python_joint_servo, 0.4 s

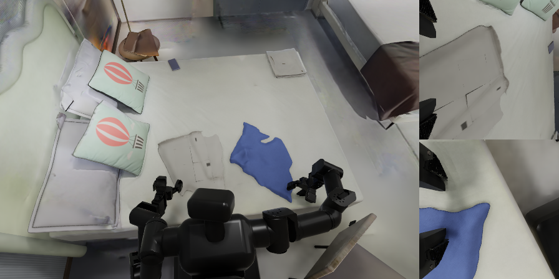R joints -33 -74 47 -59 78 -74 -1, 281 -531 17, -1 28 -96, 42 87 25, 56. L joints 21 15 18 -161 46 80 17, 366 223 201, 79 -12 -60, -15 -99 1, 82. Camera -92 15 1394, 51 -3 -86, -8 -100 -2
right.servo_j([-0.584, -1.285, 0.828, -1.027, 1.368, -1.295, -0.023])
right.gripper.move(0.056)
left.servo_j([0.373, 0.268, 0.310, -2.814, 0.797, 1.402, 0.302])
left.gripper.move(0.082)

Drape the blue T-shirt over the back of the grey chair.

right.servo_j([-0.583, -1.283, 0.830, -1.024, 1.373, -1.290, -0.031])
right.gripper.move(0.055)
